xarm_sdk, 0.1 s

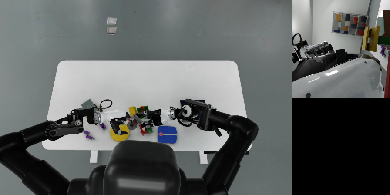R 356 10 223, 16 98 10, 12 8 -99, 15, tips -19 119 200, -20 161 220, -32 110 174, -53 115 167, -72 125 156. L 268 51 274, -58 -67 -47, 81 -52 -27, 39, tips 30 111 190, 32 184 200, 39 126 149, 60 131 142, 82 135 135. Camera 15 -40 1221, 40 1 -92, -2 -100 -2
right.set_servo_cartesian([356.3, 10.3, 223.4, -84.2, -6.2, -9.9])
right.set_gripper_position(144)
right.move_thumb(-19.5, 118.8, 199.7)
right.move_index(-20.3, 161.3, 219.7)
right.move_middle(-31.6, 109.7, 174.1)
right.move_ring(-52.9, 115.2, 167.2)
right.move_little(-72.0, 125.0, 156.4)
left.set_servo_cartesian([268.1, 51.0, 273.7, -150.4, 57.3, 83.1])
left.set_gripper_position(391)
left.move_thumb(30.0, 110.6, 189.9)
left.move_index(32.3, 184.0, 200.0)
left.move_middle(38.7, 126.3, 148.5)
left.move_ring(60.3, 130.7, 141.8)
left.move_little(81.5, 134.5, 135.4)

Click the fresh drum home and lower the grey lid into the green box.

right.set_gripper_position(0)
right.move_thumb(-19.2, 118.0, 200.1)
right.move_index(-20.4, 160.6, 219.6)
right.move_middle(-31.6, 109.7, 174.0)
right.move_ring(-52.9, 115.2, 167.1)
left.set_servo_cartesian([269.4, 50.9, 270.7, -150.3, 57.1, 83.2])
left.set_gripper_position(441)
left.move_thumb(30.0, 110.7, 189.9)
left.move_index(32.3, 183.5, 200.1)
